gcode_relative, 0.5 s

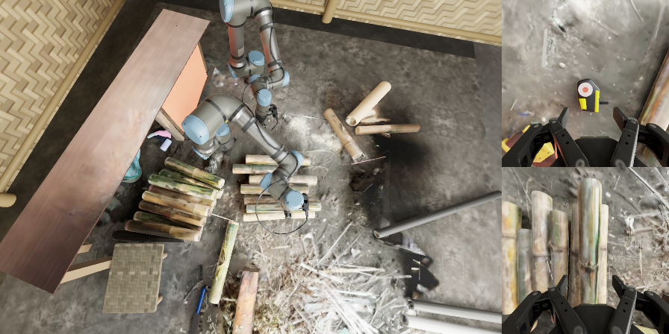R 542 -578 191, 8 3 -100, 42 -91 0, 88. L 211 -129 115, 0 0 -100, 60 -80 0, 87. Camera 394 -732 1230, -11 26 -96, 92 39 0

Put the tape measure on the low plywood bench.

T2 G91 G1 X-3.4 Y-1.2 Z-74.8 A-0.1 B-0.1 C-1.5 S87.0
